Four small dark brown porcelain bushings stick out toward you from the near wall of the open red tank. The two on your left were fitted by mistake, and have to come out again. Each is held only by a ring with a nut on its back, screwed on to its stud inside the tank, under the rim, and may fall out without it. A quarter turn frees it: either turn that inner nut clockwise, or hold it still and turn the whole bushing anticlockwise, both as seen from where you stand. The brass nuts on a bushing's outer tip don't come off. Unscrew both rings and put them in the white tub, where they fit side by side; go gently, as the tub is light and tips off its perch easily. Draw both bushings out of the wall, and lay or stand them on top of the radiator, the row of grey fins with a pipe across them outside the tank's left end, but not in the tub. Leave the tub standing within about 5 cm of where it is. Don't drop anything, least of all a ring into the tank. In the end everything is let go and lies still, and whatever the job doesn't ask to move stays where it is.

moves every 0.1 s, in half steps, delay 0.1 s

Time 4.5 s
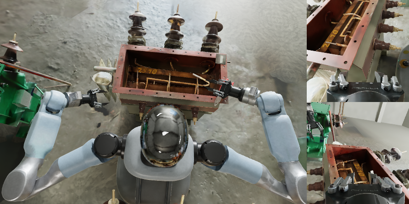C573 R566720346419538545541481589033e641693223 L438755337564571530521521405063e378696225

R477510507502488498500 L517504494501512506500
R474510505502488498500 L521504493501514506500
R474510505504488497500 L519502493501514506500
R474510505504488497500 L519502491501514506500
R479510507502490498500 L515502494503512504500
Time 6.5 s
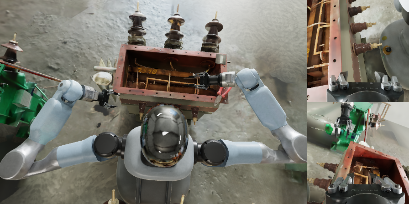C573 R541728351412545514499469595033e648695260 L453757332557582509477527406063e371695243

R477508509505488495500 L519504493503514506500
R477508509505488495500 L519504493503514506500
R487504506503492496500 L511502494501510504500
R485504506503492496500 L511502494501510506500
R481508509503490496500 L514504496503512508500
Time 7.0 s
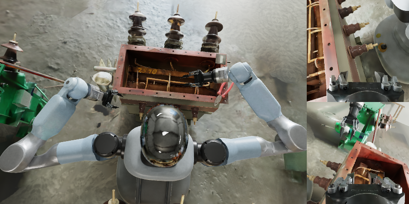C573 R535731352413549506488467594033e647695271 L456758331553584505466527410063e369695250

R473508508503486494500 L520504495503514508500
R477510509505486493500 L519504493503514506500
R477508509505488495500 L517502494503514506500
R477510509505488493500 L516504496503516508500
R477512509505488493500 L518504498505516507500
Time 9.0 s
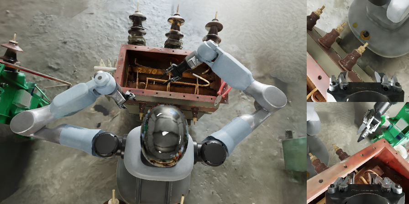C573 R512744357430567477441463571033e628693312 L471764329529595496423521440063e371696286

R479520509505486493500 L516508498505518507500
R479518509505486493500 L516508498505516509500e514482545
R487514508503490494500e473478526 L512506498503512506500e512478533
R489514506503490494500e473474524 L510504501505512505500
R485516508505488493500 L510508503505514507500
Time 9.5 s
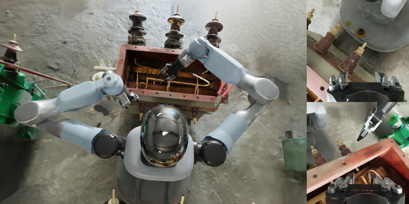C573 R507749358437572472431464563033e621691320 L474766329523597496415518451063e374694296

R481520507505486493500 L514510500505516509500
R481522507505486491500 L514510498505516509500
R489514508503490494500e472478520 L510506499505512505500e516474528
R489514506503490496500e470474520 L510506499505512505500e516468528
R487516508505488493500 L510506501505514509500
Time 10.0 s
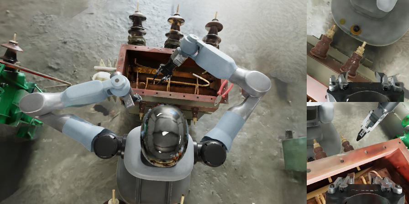C573 R503753359444576467422466553033e613687327 L477768330516599498409514462063e378691305

R480522503505486491500 L514508498505516509500
R480520505505486491500 L514508498507516509500
R491512505503492496500e472478514 L508506499505510505500e519466522
R490514503503490496500e470474514 L508506497503512506500e521456521
R491518505505486491500 L506506501505516509500
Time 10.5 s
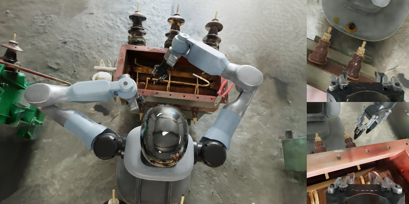C573 R499757359452580465415468542033e604684332 L480770329510600501404510474063e384686313

R482522500505484491500 L510508501507518509500
R484520504505486491500 L510508501507516507500
R492514503503492496500 L506506497505510505500e525458519
R490512501501492496500e473484510 L506506497503510506500e529450518
R492516501501492494500e467482510 L504504499505510507500
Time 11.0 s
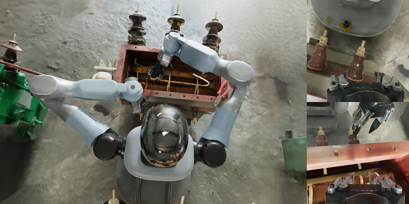C573 R496762359461584462409472531033e595682337 L482772329504600505401505486063e391679320

R488514500503490494500 L506506499505510507500
R490512501503490496500 L506506499505510505500
R492512503503492496500 L506506499505510505500e530458512
R492510503503492496500 L504506497503510504500e532452510
R496510501501494496500 L500502500505508505500
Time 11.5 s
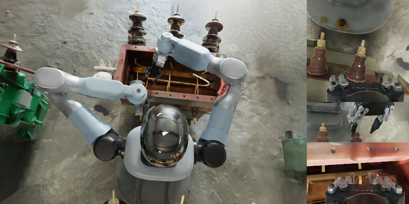C573 R493764359468586461406475523033e588680339 L484773329500600509400501494063e397672325

R496510501501494496500 L502502498503506504500
R496512501501494496500 L504502497503506504500
R494510499501494496500 L502502500503506504500e523470507
R496510501499496496500e480492505 L502504500503506504500e527466506
R498510500499496496500 L500502500504506503500
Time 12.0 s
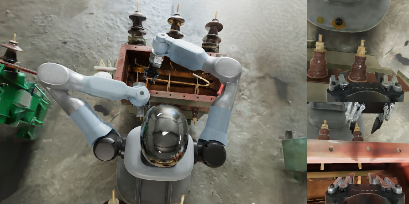C573 R491767358473588460404478517033e583680340 L485774329498599511400498500063e403666327

R496508503502496498500 L502502498503506504500
R494506503502494498500 L504502497503508504500
R496506503501494496500 L504504499503508504500e525478507
R496508501501494496500 L502504500503506504500e525474505
R496508499502494498500 L502502500503506504500
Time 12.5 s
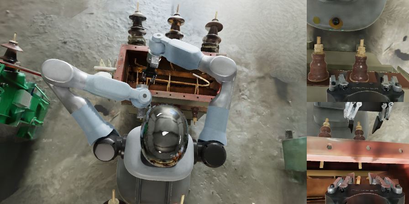C573 R490768358477589460403481512033e578679341 L486775329496599514400495505063e407662329

R496510501502494498500 L502502500503506504500
R498508500
R500506500
Le508490499
Le508490499
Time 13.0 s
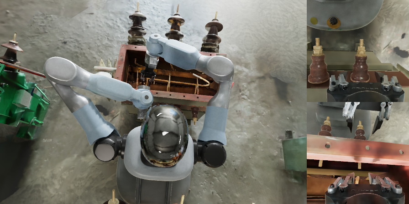C573 R489769358480589460402482509033e576680342 L486775329494599515401493508063e411660330

hold
hold
hold
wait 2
R497510496498500498500 L502512500502502500500
R497520490494500499500 L502522502504502499500
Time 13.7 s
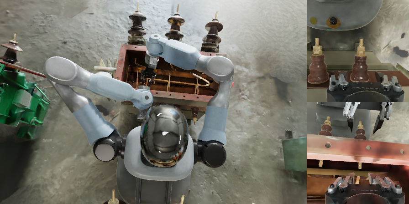C573 R489770358480589460402482509033e576680342 L486775330494599516401493508063e411659330

R496524486492500499500 L500526498504502499500
R496524484492500501500 L498524498
R494522485492500501500 L498522498502500500500
R494522483492500501500 L498520500
R494520485492498501500 L498518498502502500500
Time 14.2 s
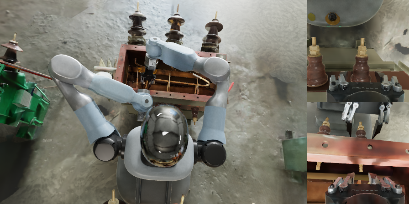C573 R488776355480587455402483510033e574685343 L486781330495598519401493509063e414660332

R494516487492498501500 L498516500
R494514489 L498514498
R495512491 L500514500502500500500
R494512489496500501500 L500512502
R496512486 L500512498
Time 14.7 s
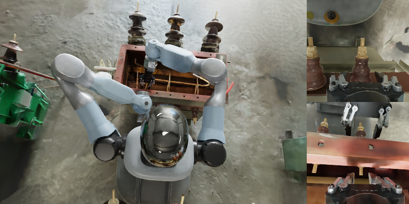C573 R487780352480585451402483510033e572688344 L486784331495598521401493509063e415662334

R496510488 L500510500
R497508490498500500500 L500510502
R497508490e500518500 L501510504502500500500
R497508492496498501500e500518500 L500508502
R495502495 L498506498
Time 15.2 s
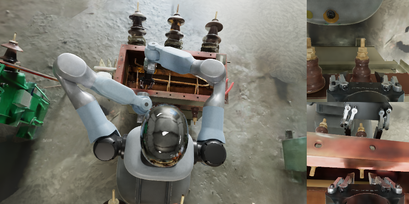C573 R487783350481584449402484510033e572691344 L486786331495597522401493509063e416663335

R496500497 L500506500
R497502492 L500508500
R497504490 L500508502
R499504490 L500508502
R499504490 L501508504
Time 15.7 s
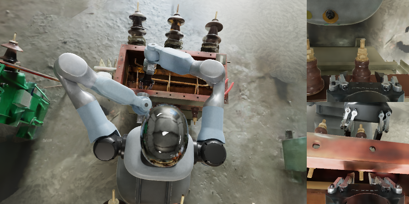C573 R486783349481583448402483510033e572692344 L486787331496597522401493509063e417664336

R499504492 L500508502
R499504492 L500506502
R499504492 L500508502
R501504490 L501508504
R501504494 L500506502
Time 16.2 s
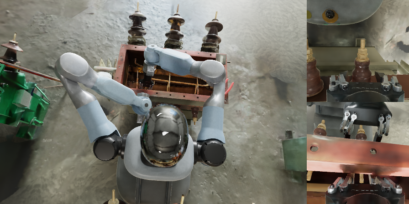C573 R486784347481583448402483510033e572692344 L486789331496597522401493509063e417665336

R499502496
hold
hold
R500500498500500500468 L500502502502500500460
R500500498500500500468 L500500502502500500460
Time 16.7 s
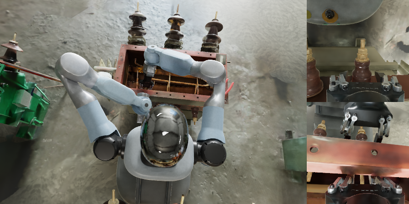C573 R486785347480583448402483510029e573692344 L486789332496597523401493509058e417665337

R500498500500500500477 L500500498500500502460
R500498500500500500477 L500500498500500500460
R500500498500500500477 L500500498500500500460
L500500498500500500460
hold
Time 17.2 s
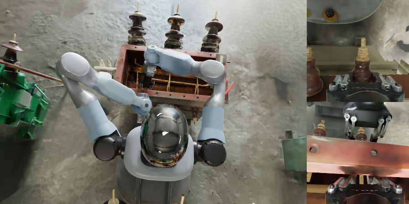C573 R486785346480583448402483510024e573692344 L486789332495597523401493509041e417665336

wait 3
L500500500500500498490
L500500500499500494490
L502500500498500488490
L502500500498500486490
L502500498498500484490
L502500498497502480490
L502498498497502480490
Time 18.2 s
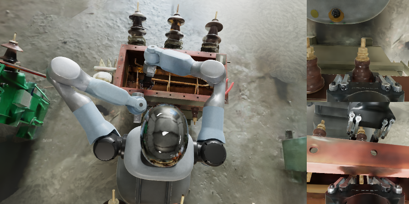C573 R486785346480583448402483510024e573692344 L486789332506597522401504510041e407667331

L502498498497500480490
L502498498497500480490
L502498498497500480490
L502498498497500480490
L502498498497500480490
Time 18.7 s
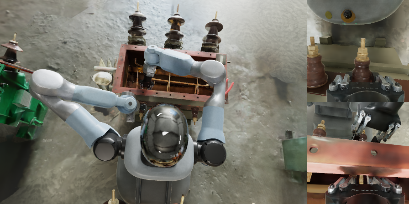C573 R486785346480583448402483510024e573692344 L487789332524595520403522511041e391671318

L502498498497500480490
L500498498498500482490
L500498498498500482490
L500500498497500480490
L502500498497500480490
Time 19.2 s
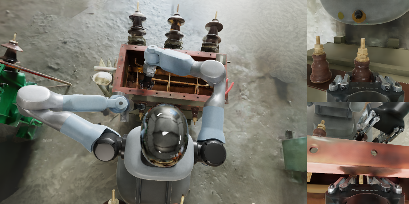C573 R486785346480583448402483510024e573692344 L488788331539590518408538512041e379678302

L502500498497500480490
L500500498497500478490
L500498498495500476490
L502498498495500474490
L502498500496500472490
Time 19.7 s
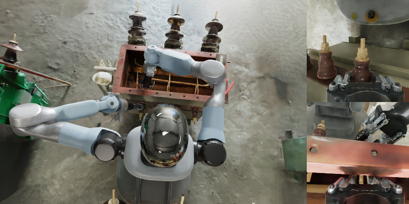C573 R486785346480583448402483510024e573692344 L488788331556581516417555512041e371687285

L502498500496500468490
L502498500495500466490
L500498500495500464490
L500498500495500464490
L500498500495500464490
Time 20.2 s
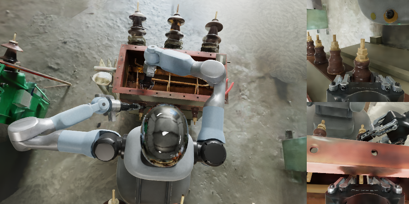C573 R486785346480583448402483510024e573692344 L489787331578562513437577511041e369694274

L500498498495502464490
L498498498495502464490
L498498500495502464490
L498500500495502464490
L498500502495502466490
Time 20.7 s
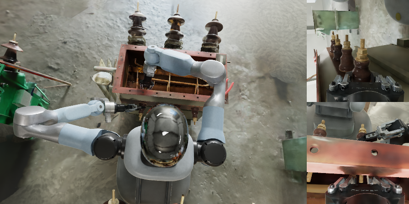C573 R486785346480583448402483510024e573692344 L490785330594534510466594508041e372692287

L498500502498502468490
L496500503498502472490
L496500503497502478490
L499500504498500482490
L498502500501500490490
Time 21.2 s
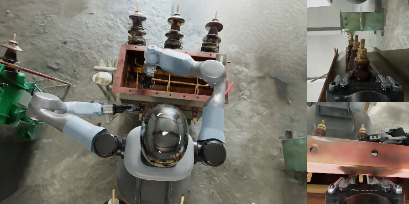C573 R486785346480583448402483510024e573692344 L490784330599509508490599506041e378697304

L496504497
L496502488
L496502482
L494502473
L494502471
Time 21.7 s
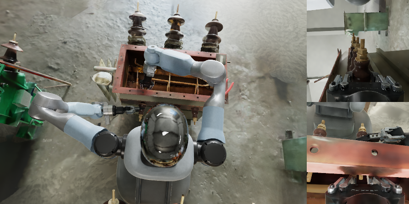C573 R486785346480583448402483510024e573692344 L490784328600506507493600506041e378699305

L494502473
L495500476e500496500
L497498478e500494502
L499496480
L498496484
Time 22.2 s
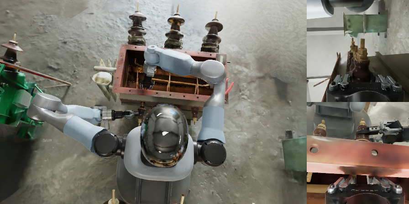C573 R486785346480583448402483510024e573692344 L489785321599507508493600505041e378699304

L496496486
L496496488
L498496488
L499496490
L499496490
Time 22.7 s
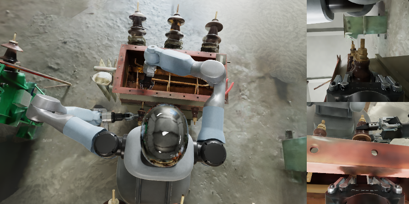C573 R486785346480583448402483510024e573692344 L489785318599507507493600506041e377699302

L497496490
L497498490e503496506
L499498492e503496508
L501494492
L499492494
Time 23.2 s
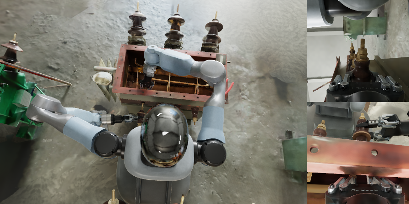C573 R486785346480583448402483510024e573692344 L488786315599507507492600505041e377699303

L499494494
L497494496
L499494494
L497494492
L499494492
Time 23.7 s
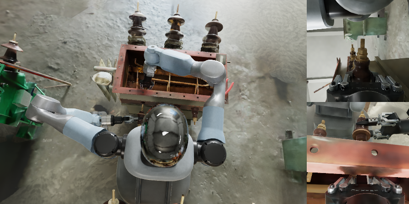C573 R486785346480583448402483510024e573692344 L488786313599507507493600506041e377699302

L499496492e503496506
L499496496e503496508
L500494500
L501492504
L501492504
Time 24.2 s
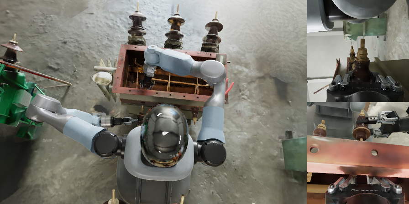C573 R486785346480583448402483510024e573692344 L488786311599507507492600505041e377699302

L500496502
hold
hold
hold
R505500505502500500490 L496488501499496496490
R509502509506500499490 L494476499499492494490
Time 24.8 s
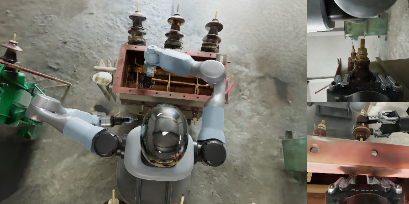C573 R486785346480583448402483510024e573692344 L488785311600506508494600506041e377698302

R512504511508500499490 L492470499499488494490
R514502512508500499490 L494470499499488492490
R516502516508500499490 L494468499499490492490
R517502520508502499490 L494470497497490492490
R514502516506502499490 L496478497497492494490
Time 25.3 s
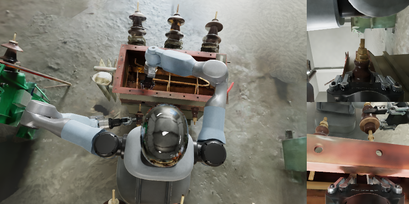C573 R488786347480585452402482509024e575691343 L486778312599500517499600505041e374697294

R514502516510500499490 L496478499499492494490
R514500516512500498490 L494474503499490494490
R516496514514500498490e524494495 L492470503499490492490
R516498516514502498490e526496495 L494468501499490492490
R512496513512500500490 L494470501499490492490e486498443
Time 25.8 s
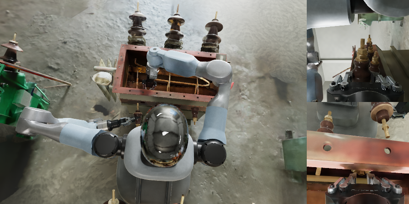C573 R491786350481589459402483508024e579689343 L484772312597494525505600504041e371696286

R514498512512500498490 L494470501497490492490
R510496513510500499490 L496484501497494496490
R510494513510500499490 L496482503499494496490
R512494517512502498490 L495476507499492494490
R515492518514502500490 L493472509497488492490
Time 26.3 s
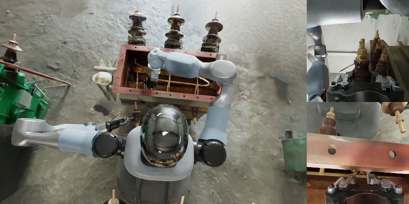C573 R493786351482592466402483506024e583687342 L483766313594490531510599503041e369696274

R516492516514500500490 L493472507497490492490
R516490514514500498490 L495472507497490492490
R512492513512500498490 L495474509499490494490e502504437
R510492513512500498490e517496494 L495476511497492494490e502502439
R512490515514500498490e519498493 L492476513497492494490
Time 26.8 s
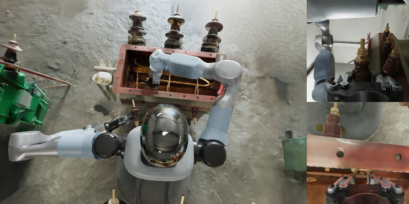C573 R496785352483595475402483505024e587684340 L481759314590485540516599502041e368696260

R508488513512500500490 L492474515497492494490
R507490509512500500490 L492474513495490495490
R508488515514500500490 L492474513495490495490
R508486513512500498490 L493478511495492495490
R506486513510500499490 L492482515495494495490
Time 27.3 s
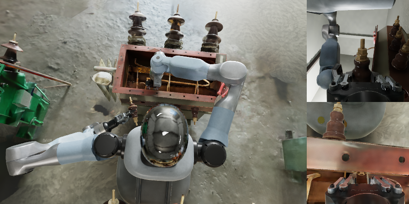C573 R497783353483597484401484503024e590683339 L479753318586482547520598501041e370696248

R506486515510500501490 L490484519493494495490
R506486515510502501490 L490482519493494495490
R506486515512502498490 L490482519493492495490
R504486514512500498490 L490482519494492497490
R504486514510500501490 L492482517496494497490
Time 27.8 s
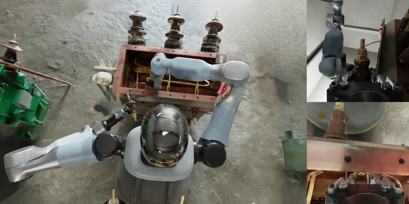C573 R498781354484598491401484502024e592680338 L476748323583481553525597497041e371695243

R502486518510500501490 L490484519495496495490
R503486520510500501490 L491488521491496495490
R501484520512500500490 L489490524492494497490
R503484522512502498490 L489486524494494497490
R503484520510500499490e506500497 L489486524494496497490
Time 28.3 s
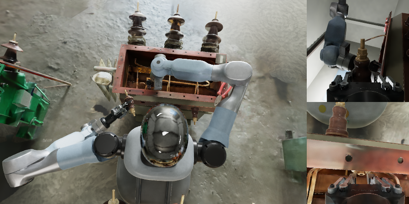C573 R499779356484599498401484501024e593678337 L473745329579481558528596493041e372694239

R503486522510500499490e508502497 L491488521494496497490
R500490516508502501490 L494492513496498499490
R502492514 L494494515494498497490
R502490518 L491494521492496497490
R501486522 L489492524492496497490e506504483
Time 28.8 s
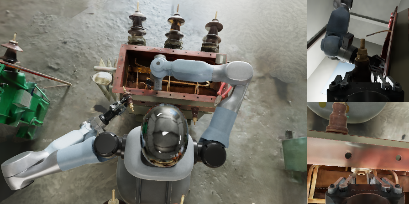C573 R499777358485599503401485500024e594678336 L471742334577482561531594489041e373694237

R501486526 L489490524492498497490e506504483
R503486524506500499490 L489490526494498497490
R503486522 L489488526494496497490
R503486520 L492492519496498497490
R501486520 L492492517496498497490
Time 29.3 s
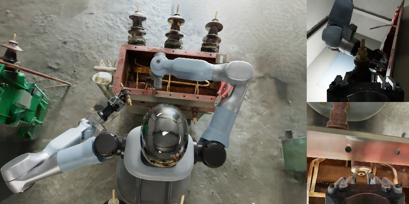C573 R499776361485599504401485499024e593677336 L468741341574484565534592483041e373694234

R501486522506502501490 L491496521492498497490
R499484524506502501490 L489496526492498497490
R499484524506500499490 L491494525492500497490
R499482524506500499490 L491496523492500497490
R499482522506502499490 L489496524492498499490
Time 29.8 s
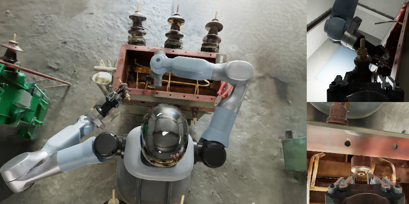C573 R498774363485599506401485499024e593676336 L466739347573486567538590478041e373694235

R501484522506502501490 L490500519492500499490
R501484522 L490496519494500497490
R501484522 L489498524492500497490
R501482522 L487500526492500497490
R501480520504502499490 L487498526492500499490
